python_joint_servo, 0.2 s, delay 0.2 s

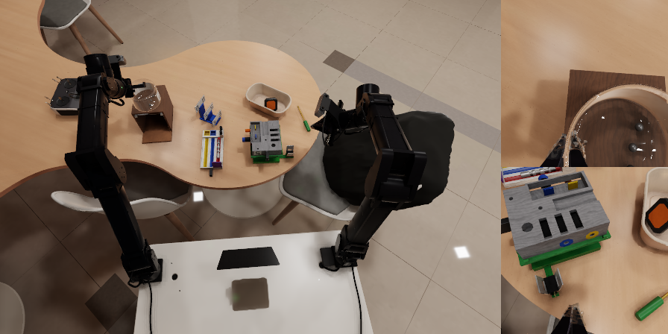R joints -11 100 83 -55 -49 -69, 395 -252 170, 32 70 -64, 91 -42 0, 0. L joints 8 126 127 -47 5 4, 583 382 201, 66 3 -75, 5 -100 1, 3. Camera -139 -7 927, 47 -2 -88, -7 -100 -1
right.servo_j([-0.199, 1.744, 1.445, -0.957, -0.857, -1.208])
right.gripper.move(0.000)
left.servo_j([0.134, 2.208, 2.214, -0.826, 0.079, 0.077])
left.gripper.move(0.003)

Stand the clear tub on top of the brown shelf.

left.servo_j([0.132, 2.200, 2.192, -0.800, 0.074, 0.070])
left.gripper.move(0.022)
